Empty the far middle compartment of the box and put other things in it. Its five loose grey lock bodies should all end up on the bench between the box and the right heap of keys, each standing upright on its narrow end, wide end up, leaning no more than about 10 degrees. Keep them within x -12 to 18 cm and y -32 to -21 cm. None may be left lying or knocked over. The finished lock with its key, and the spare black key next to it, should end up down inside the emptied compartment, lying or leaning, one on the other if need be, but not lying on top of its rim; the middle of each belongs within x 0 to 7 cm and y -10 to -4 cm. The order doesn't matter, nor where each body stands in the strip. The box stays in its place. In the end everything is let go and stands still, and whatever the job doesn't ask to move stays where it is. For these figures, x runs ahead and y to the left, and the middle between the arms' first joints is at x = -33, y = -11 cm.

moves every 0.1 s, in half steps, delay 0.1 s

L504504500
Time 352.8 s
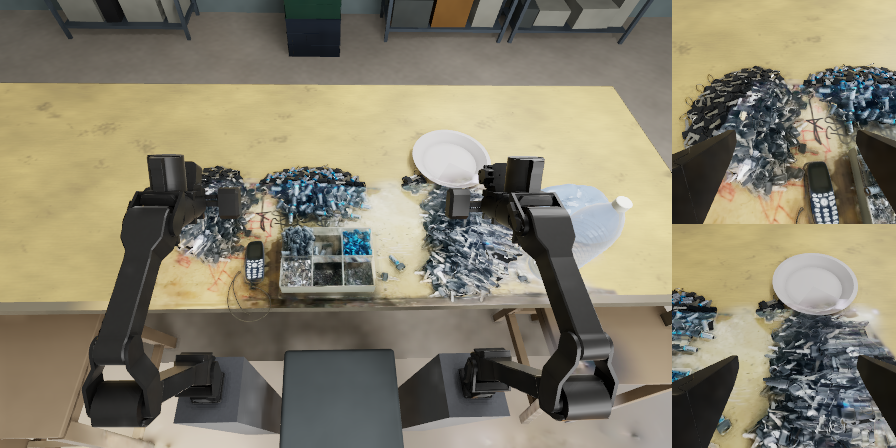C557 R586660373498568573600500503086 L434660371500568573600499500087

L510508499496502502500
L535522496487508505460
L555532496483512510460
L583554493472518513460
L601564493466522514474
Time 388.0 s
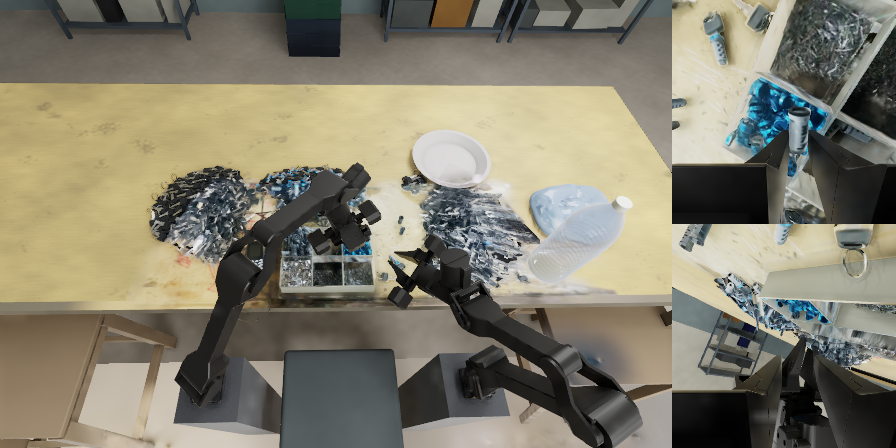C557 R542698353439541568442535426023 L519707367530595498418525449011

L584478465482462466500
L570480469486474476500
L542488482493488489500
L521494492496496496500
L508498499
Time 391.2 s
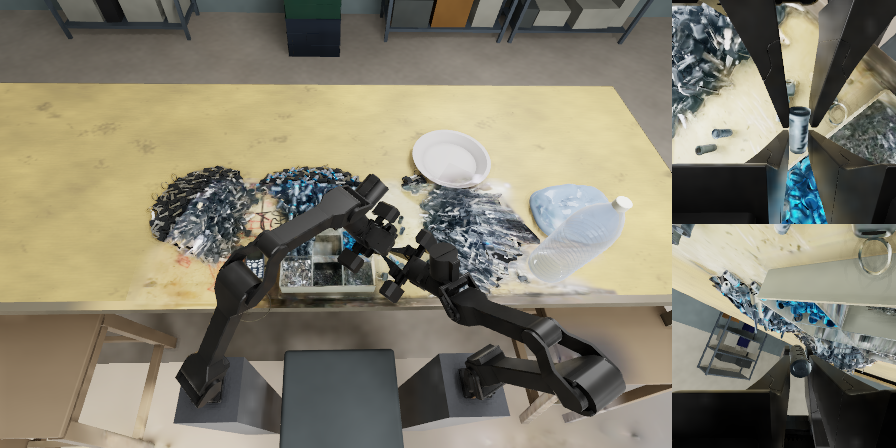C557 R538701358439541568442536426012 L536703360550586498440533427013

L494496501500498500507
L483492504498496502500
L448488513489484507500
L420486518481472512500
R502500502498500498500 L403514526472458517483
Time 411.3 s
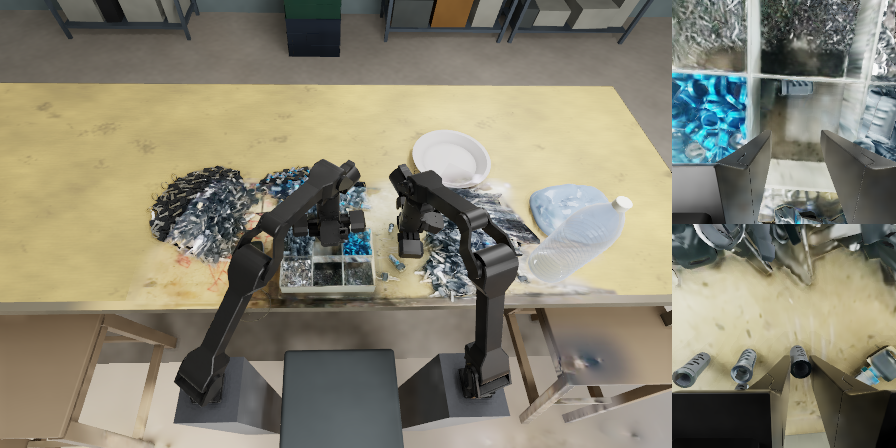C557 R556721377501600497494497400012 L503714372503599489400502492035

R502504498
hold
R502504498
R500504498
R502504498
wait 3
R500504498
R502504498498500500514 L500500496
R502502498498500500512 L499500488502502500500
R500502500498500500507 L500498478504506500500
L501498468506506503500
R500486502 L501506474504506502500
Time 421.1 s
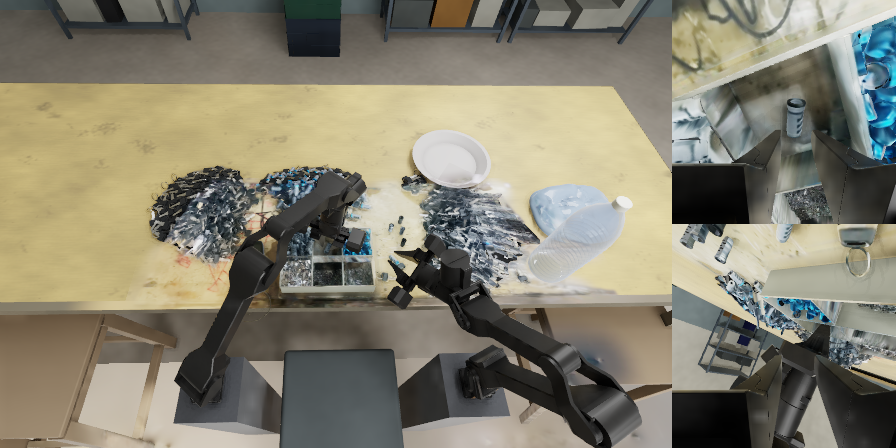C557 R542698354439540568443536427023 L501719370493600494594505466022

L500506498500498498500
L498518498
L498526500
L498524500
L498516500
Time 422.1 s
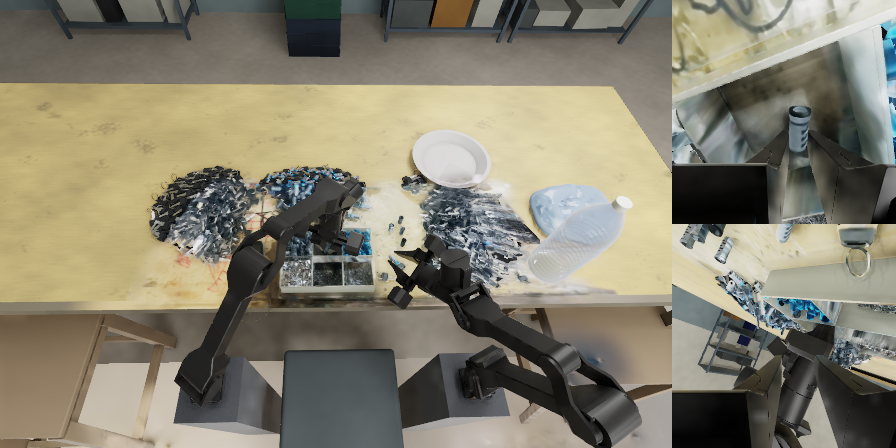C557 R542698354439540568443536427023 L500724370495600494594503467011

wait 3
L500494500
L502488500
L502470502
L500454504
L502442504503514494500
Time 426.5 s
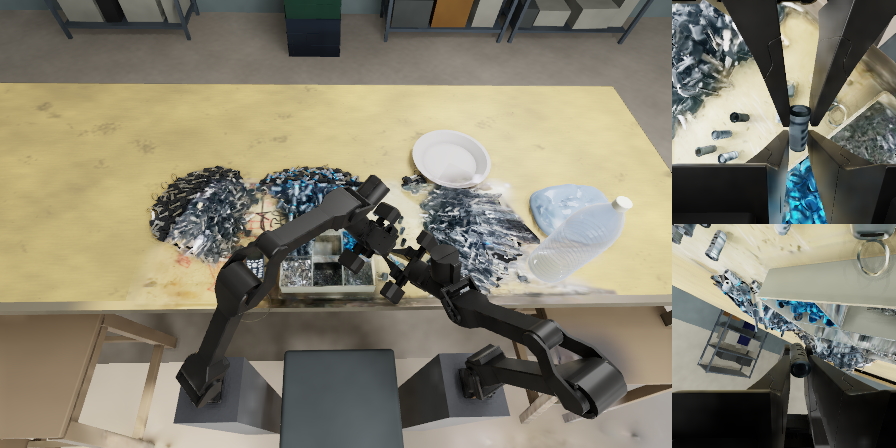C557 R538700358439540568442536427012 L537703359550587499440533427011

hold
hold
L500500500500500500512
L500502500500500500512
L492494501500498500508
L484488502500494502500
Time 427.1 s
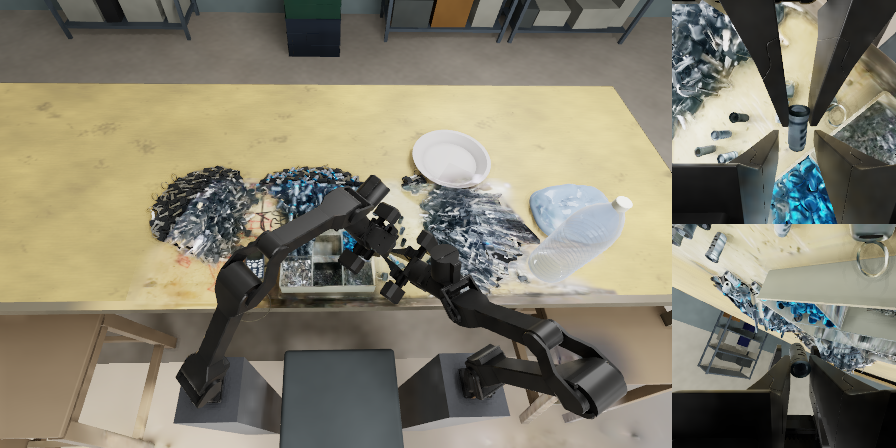C557 R538701358439541568442536427012 L537703359550587498440533427023

L448466500493476505500
L414452499487460509500
R500500502500500498500 L389460502483436510500
R502500504498500496500 L381478499481422512500
R506508517486496478500 L375490499481414510500
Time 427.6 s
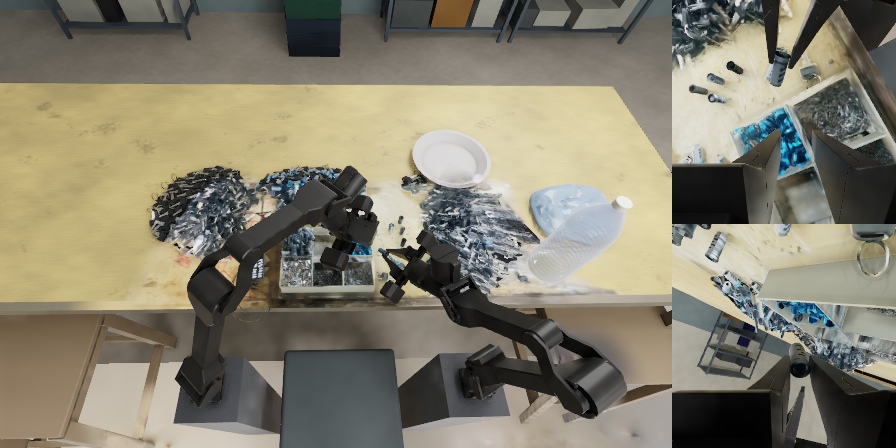C557 R538701358439541568443536427012 L519695359543590506466523409022

R511514527476494465500 L375488501483412506500
R520518542465488450500 L377486501488412503500
R523526549456484441500 L377488499490412501500
R526524553451480436500 L375488501494410497500
R525526551449478436500 L375488499497412494500
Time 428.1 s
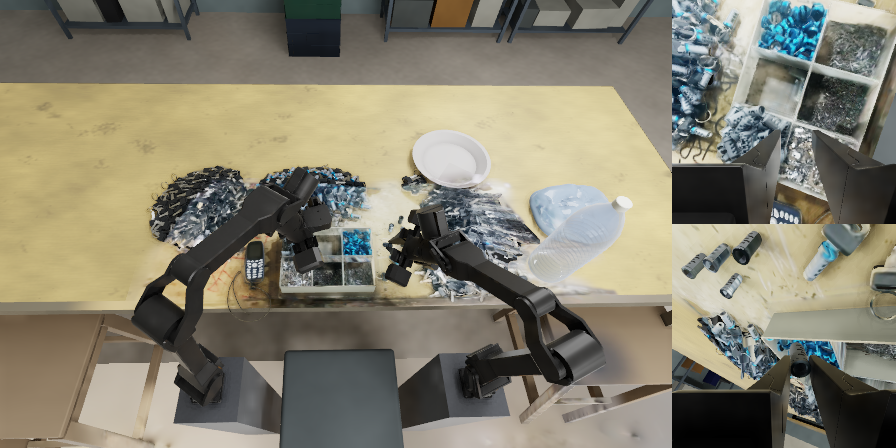C557 R542705367456577546464531412012 L488691359527594523539512409022

R525524551448476440500 L383486500499416492500
R527522551448476444500 L391488500501422490500
R522522539458480459500 L424492500503446492500
R515518528467484470500 L450496499503466494500
R508524517482492484500 L480498500502486496500
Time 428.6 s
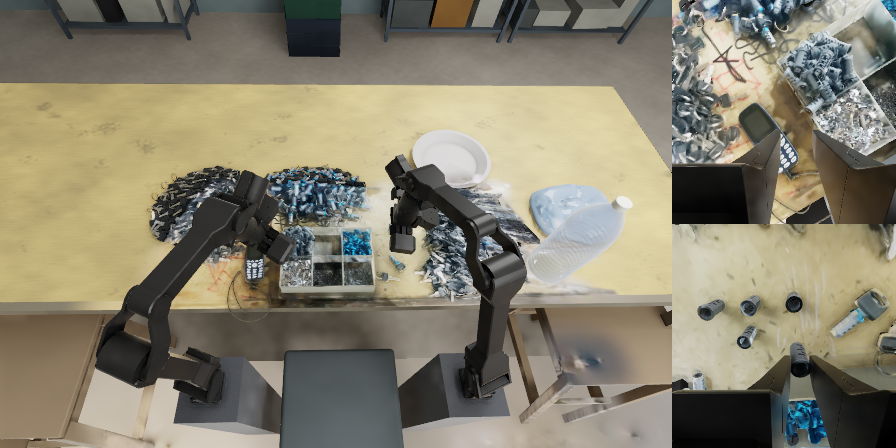C557 R548711378492600503491502400012 L463688359513592536586508449022

R506528505493496493500 L494498501
R502538500
R500540502
R500536500
R500528500
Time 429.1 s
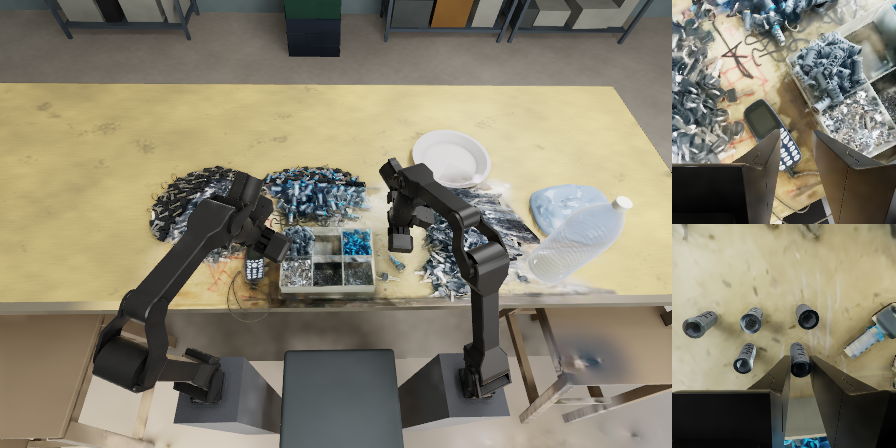C557 R548719379497600497493497400012 L461688359512592538588507454022

R500518498
R500510500
R500506498
R500504498
R500504498
R500506498
R500506498
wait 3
R500504498498500498514
R502504498498500498512
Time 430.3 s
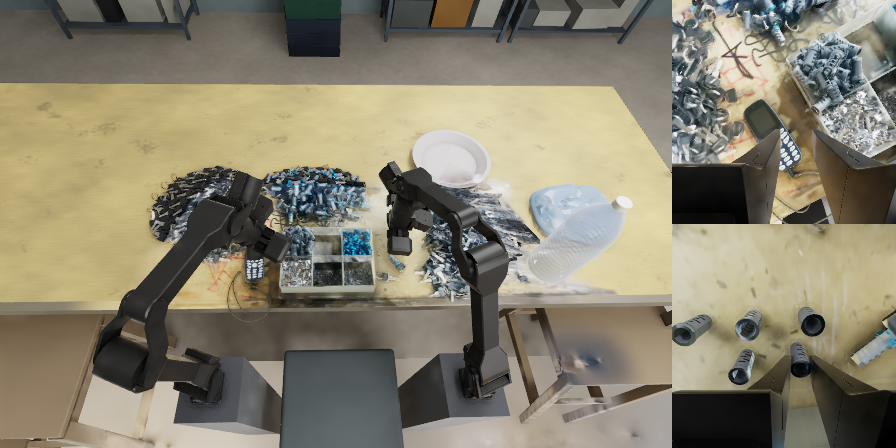C557 R548721379497600497493497400014 L461688359512592538588507454022

R500504500498500500507
R500496502
R500482500
R500472500
R498456502
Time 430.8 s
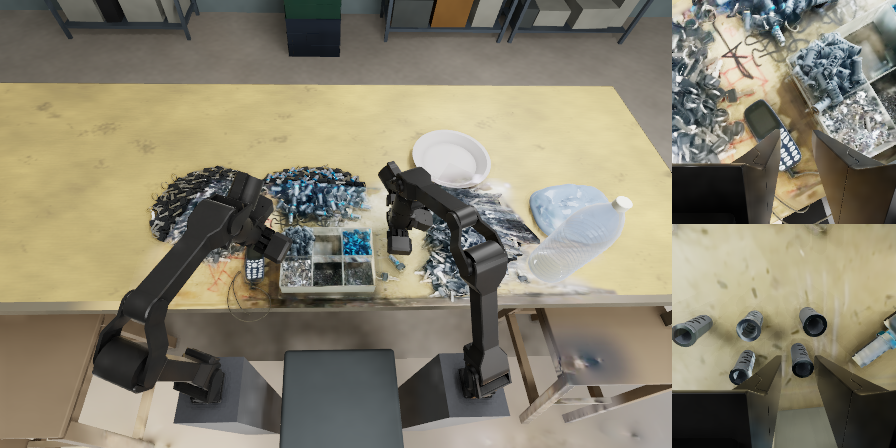C557 R548720380497600497493497400023 L461688359512592538588507454022

R498452496
R495464473502504504516
R491482453501508506516
R482498420501512510507
R477502399501514512500
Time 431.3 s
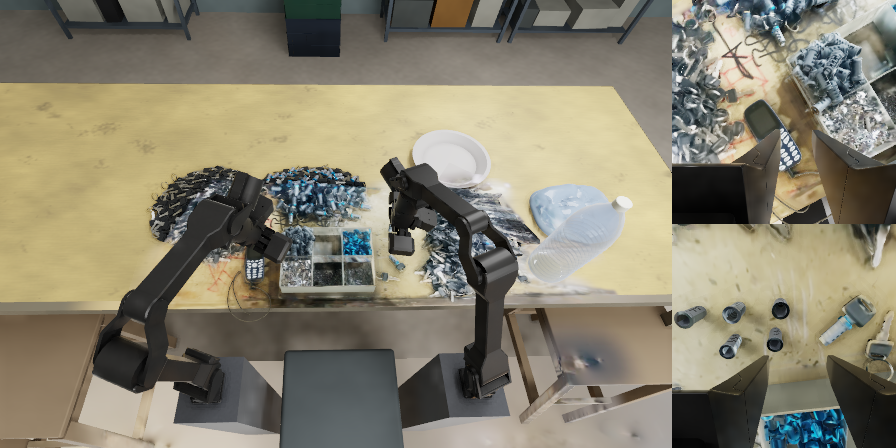C557 R547712373495600497490497401041 L461688359512592538588507454022

R477514397501514512500
R480524409501514512500
R488524442501510508500
R495516469500504504500
R499506490
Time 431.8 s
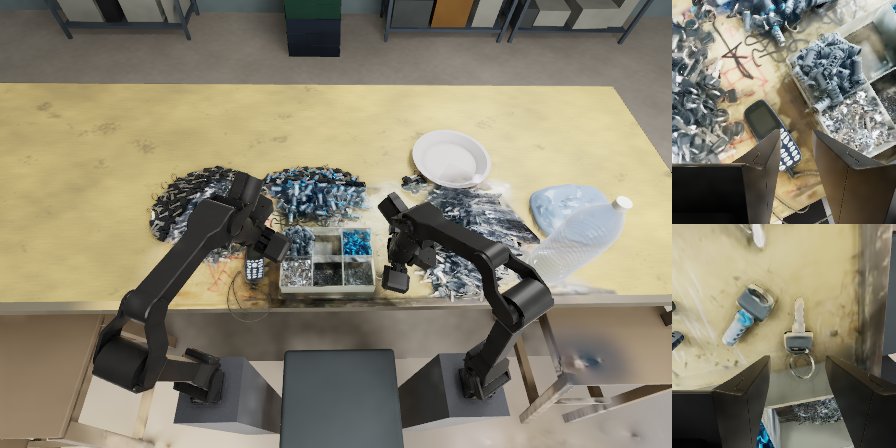C557 R543716352486599500480497402039 L461688359512592538588507454022

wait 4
R500500500
R498502500
R496512502500498498500
R496520502
R496530500
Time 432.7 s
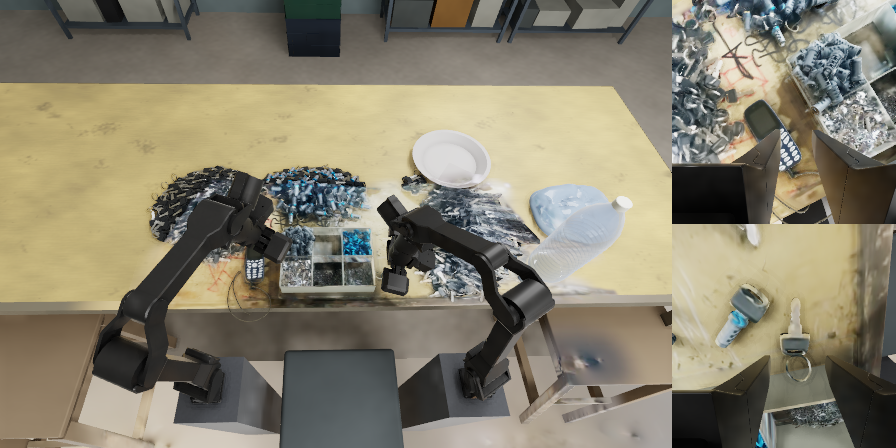C557 R542718352486599500481497402039 L461688359513592538588507454022

R494536501
R496534502
R496528500
R498518500
R498510500
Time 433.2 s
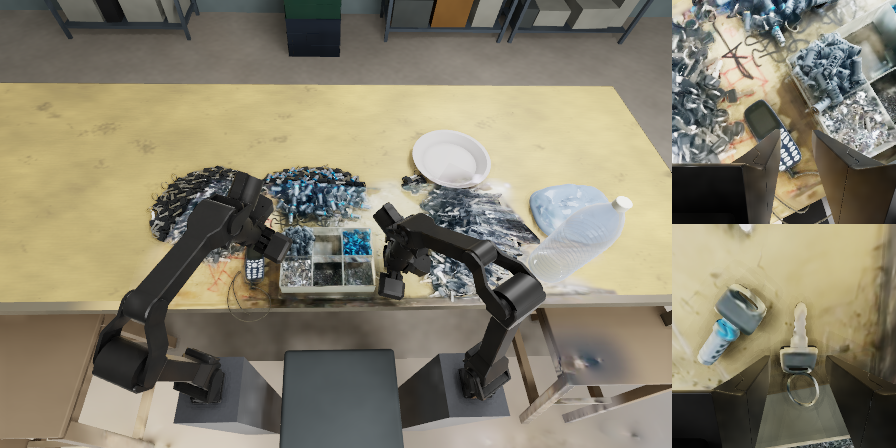C557 R541725352486599500481497402039 L461688359513592538588507454022

R500504500500500500478
R500504498500500500478
R500502498500500500491
R500502500500500500495
R500502500500500500495
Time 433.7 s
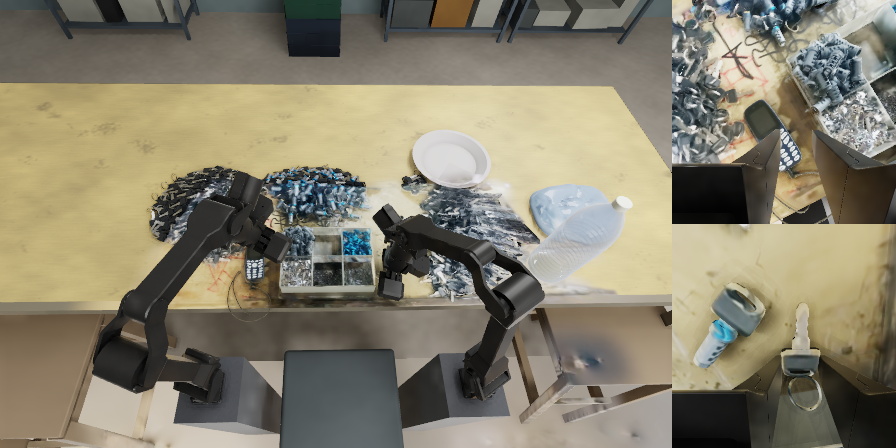C557 R541726352486599500481497402023 L461688359513592538588507454022

R500502500500500500495
R500496500500500500505
R500492498
R500472500
R500452500
R500434502
R500428502
R496440504500496500500
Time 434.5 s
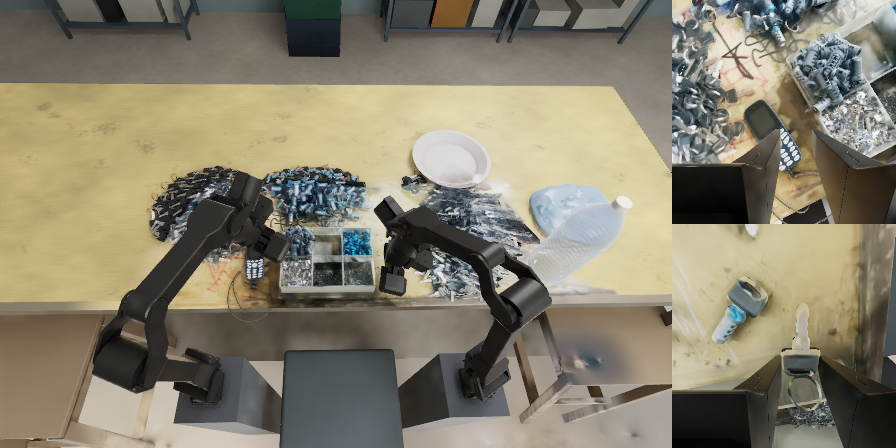C557 R541716352486599500481497402023 L461688359513592538588507453022

R491452505502496500500
R470474517506484501500
R453490529508472499500
R431500541512460497500
R418502550514456498500
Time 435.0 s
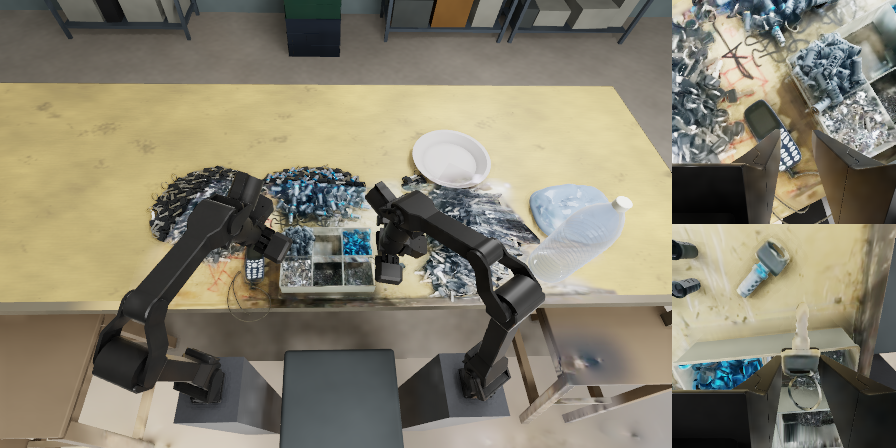C557 R534708356486599502494501400023 L461688359513592538588507453022

R412502551514452498500
R414502553515452496500
R414502551515452496500
R414502551515452496500
R427502544513458495500
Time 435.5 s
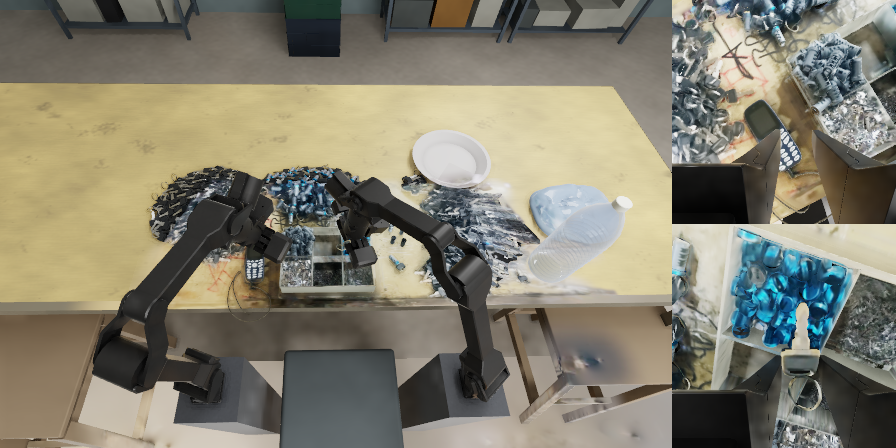C557 R512710369487599507535512407023 L461688359513592538588507453022

R438500538511464495500
R461502524506478497500
R481500512504488498500
R494500503
hold
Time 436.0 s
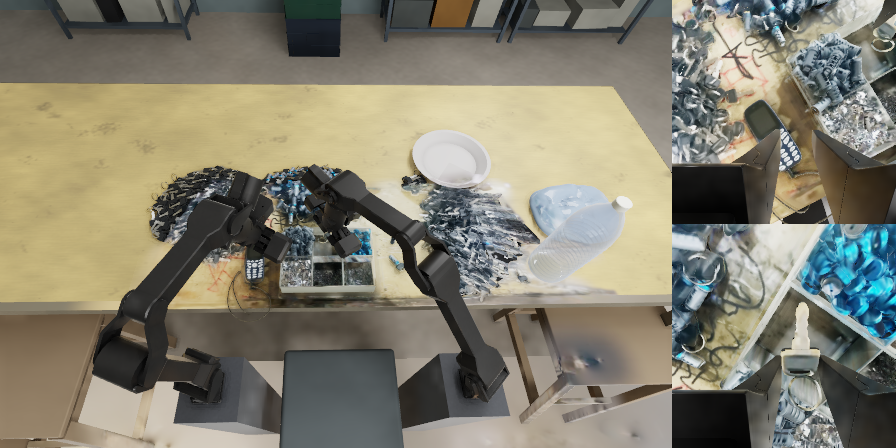C557 R501711375487599510555516418023 L461688359513592538588507453022

hold
hold
R498500504
R496502504
R498512504
R500522502498500498500
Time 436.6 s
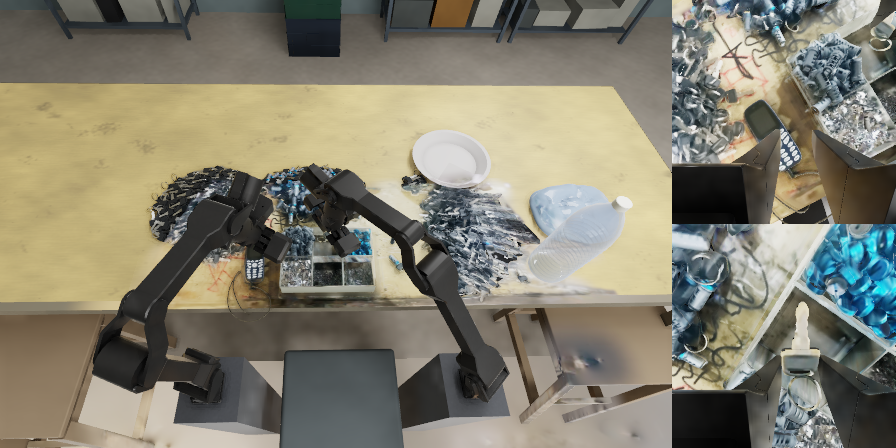C557 R501711376487599511555516418023 L461688359513592538588507453022

R500538500496500496500
R500546500496500496500
R500546500496500496500
R500542500
R500526500
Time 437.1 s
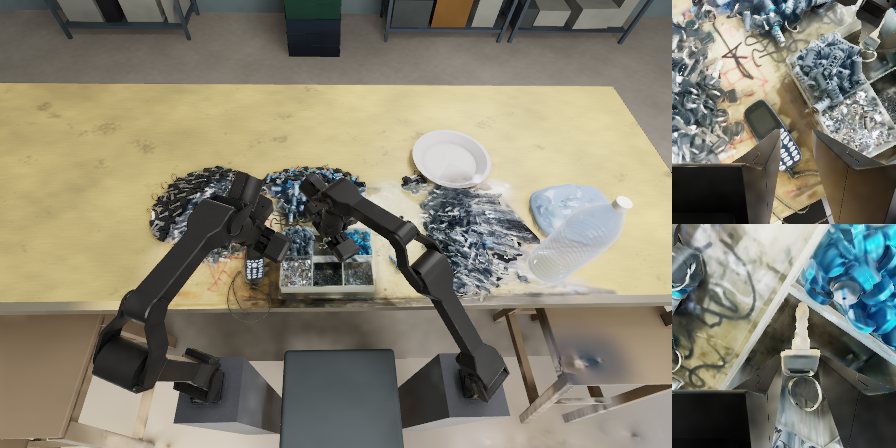C557 R501721376490599508556512418023 L461688359513592538588507453022

R500516500498500500500
R500504500
hold
R500500500500500500514
R500500500500500500511
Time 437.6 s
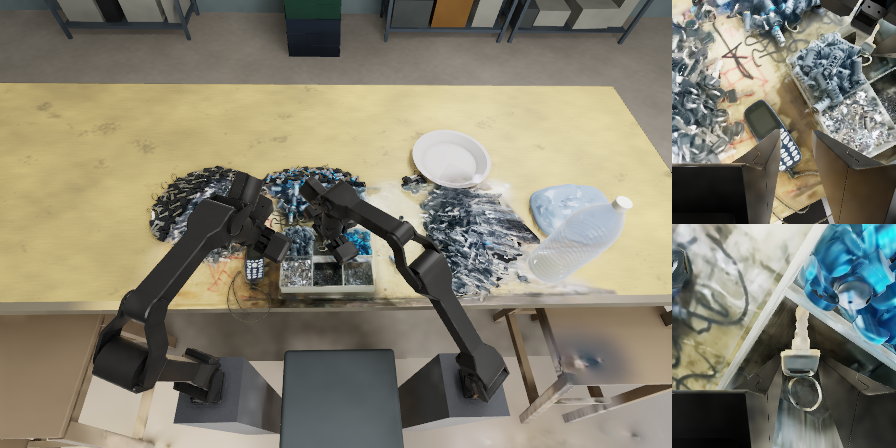C557 R501724376491599507556511418025 L461688359513592538588507453022

R500500500500500500505
hold
R500482500
R500464500504500502500
R498440500507500507500
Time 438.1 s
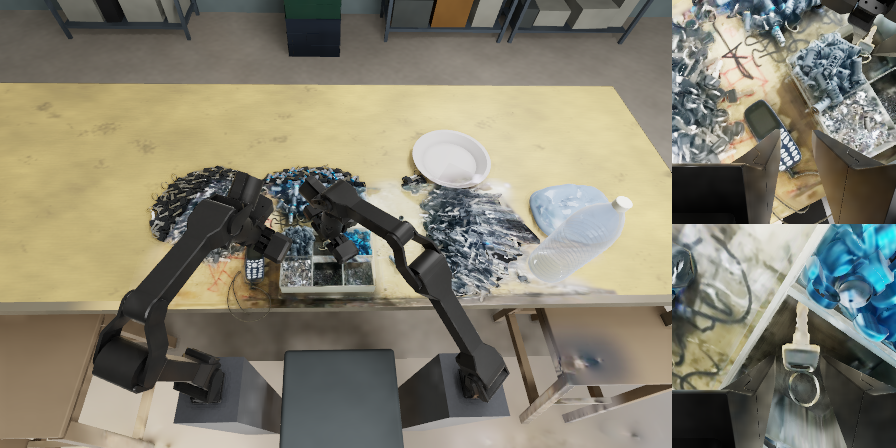C557 R501722376491599508556512418032 L461688359513592538588507453022

R500432500507500507500
R512444497506486503500
R527464493506472497500
R558488486507442489500
R581498480508420485500
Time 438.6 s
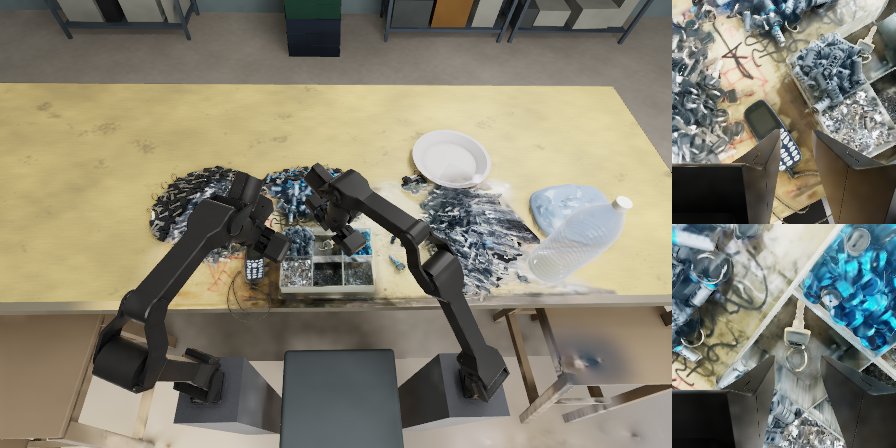C557 R505709375487599511566517427032 L461688359513592538588507453022

R597502478510404483500
R603502477510400481500
R603502475508398481495
R603502475506396483495
R599506476504400484500
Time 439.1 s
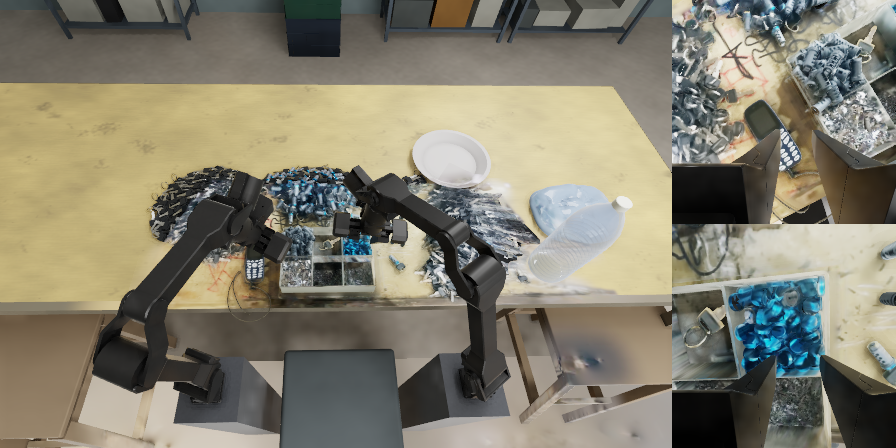C557 R529709369492599507600508502028 L461688359513592538588507453022

R597508478505402487500
R572524482503426490500
R550536487501450492500
R525532495500476496500
R510520497500490498500
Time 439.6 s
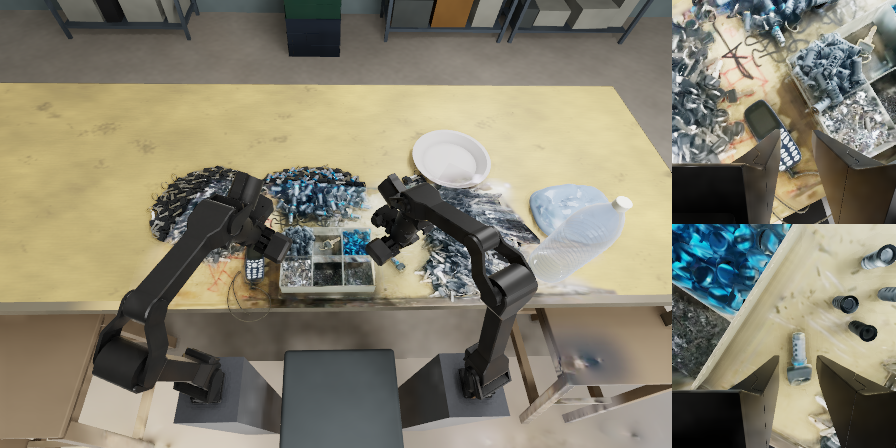C557 R547714365495600503579502562026 L461688359513592538588507453022

R500508500
hold
hold
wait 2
R502502496502498500500
R507504495502494500500
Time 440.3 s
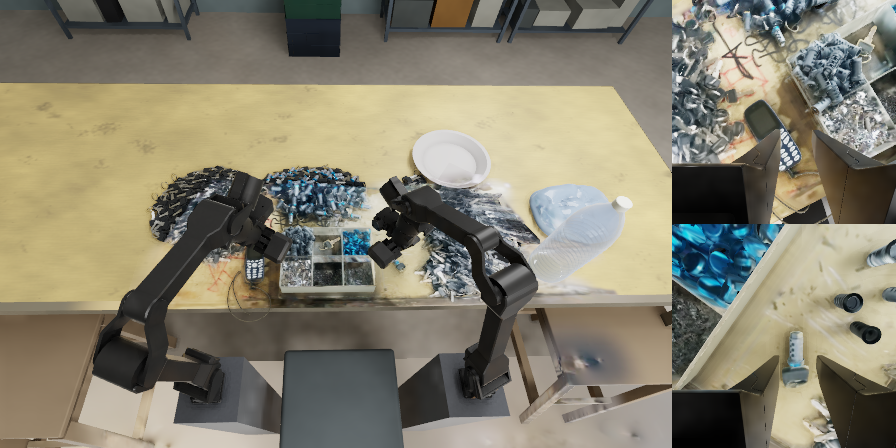C557 R548715364495600503577502564026 L461688359513592538588507453022

R507512493502492500500
R507520493500492500500
R502530496
R500536500
R498534502
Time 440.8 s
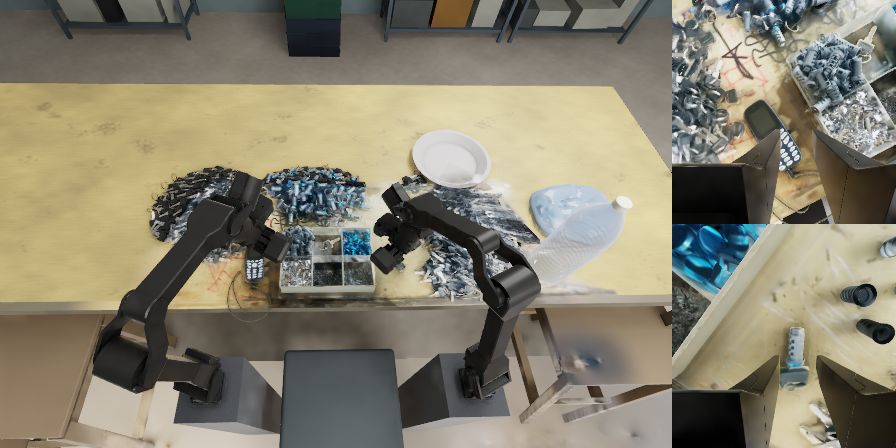C557 R549720363495600504574501567026 L461688359513592538588507453022

R498528502
R500518500
R500510500
R500504500500500500481
R500502500500500500481
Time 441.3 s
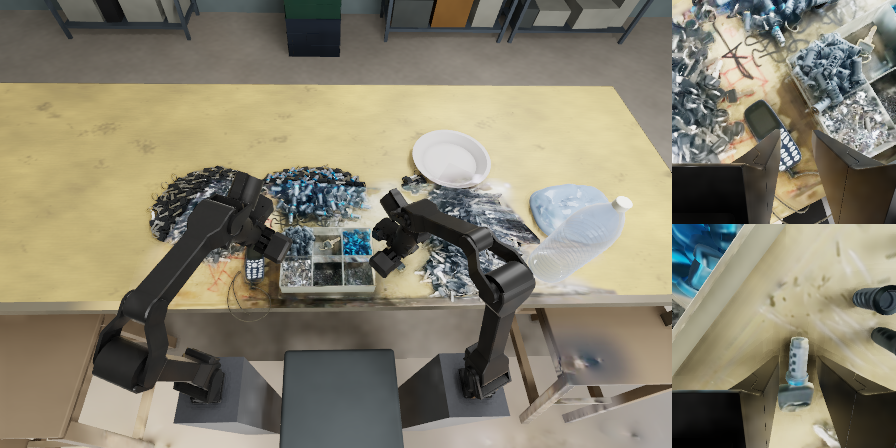C557 R549725364495600504574501567021 L461688359513592538588507453022

R500502498500500500492
hold
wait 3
R500496498
R500492500
R500468500
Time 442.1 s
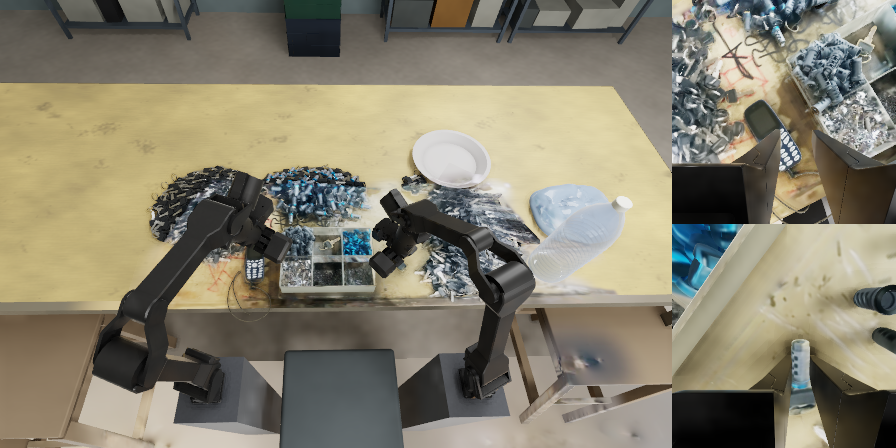C557 R549725363495600504574501567010 L461688359513592538588507453022

R500448502
R498432504
R500428502
R491440505
R485456506502502500500
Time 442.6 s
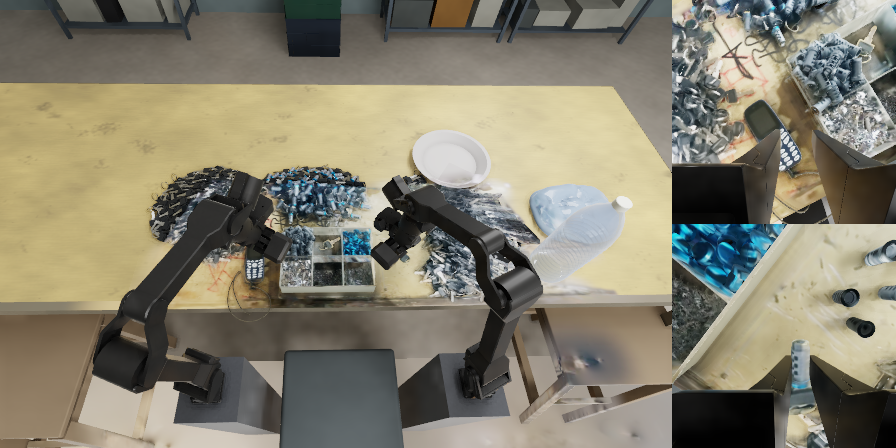C557 R548712364495600504574501567010 L461688359513592538588507453022

R459478512504506500500
R438492519506510501500
R415502525508512503500
R404502530508512505500
R400502531510514505500
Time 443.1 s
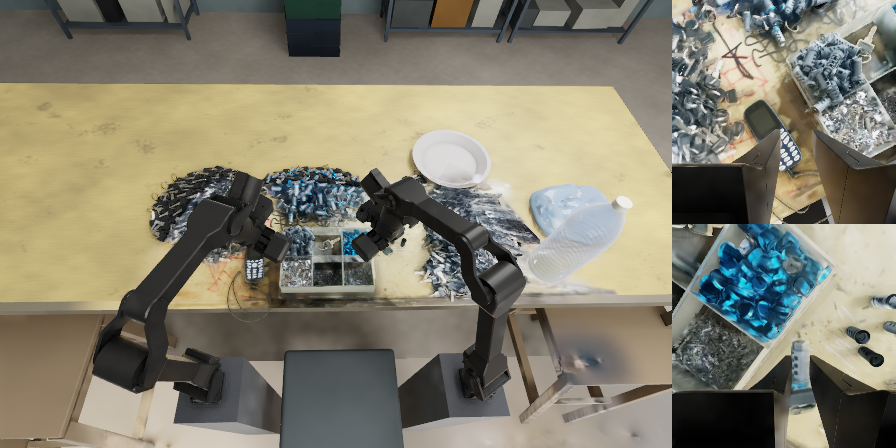C557 R534709368495600508578499562010 L461688359513592538588507453022

R400500531510514505500
R402500530508514503500
R400500531508514503500
R415500527508514505500
R425500522508510505500
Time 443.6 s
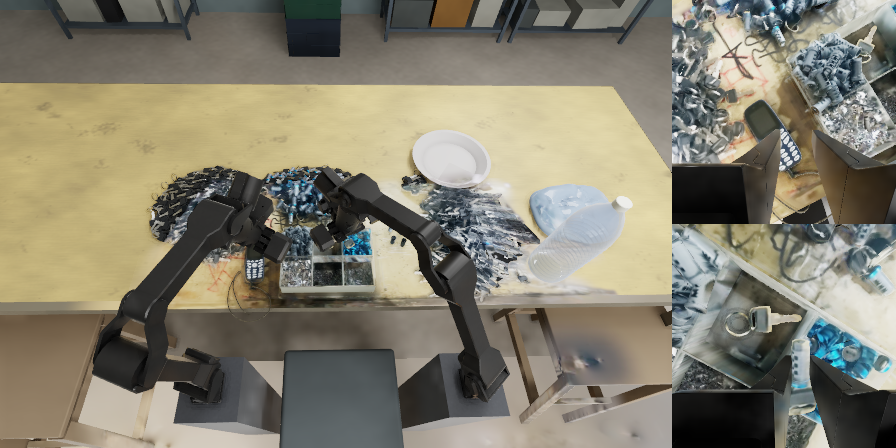C557 R510710375494599516585497553010 L461688359513592538588507453022

R454500515504506502500
R477498510
R494500503
R498496504
R500498502
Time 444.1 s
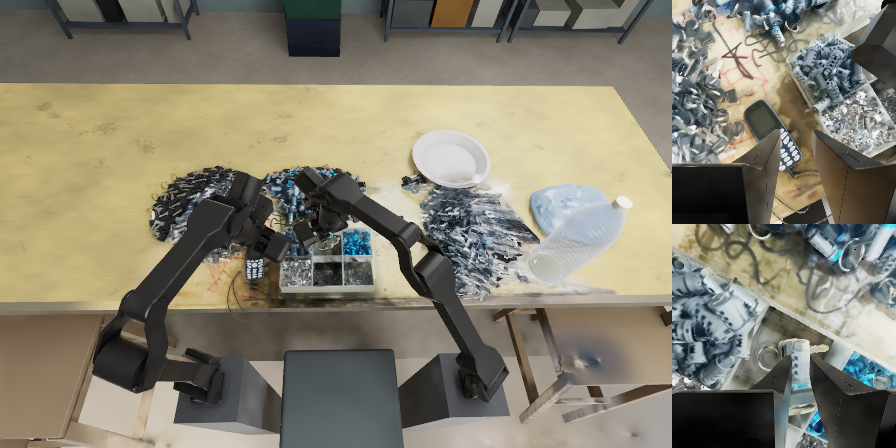C557 R501711377493598518587497549010 L461688359513592538588507453022

R500496502
hold
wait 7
R500502500500502500500
R498502500
R500514500
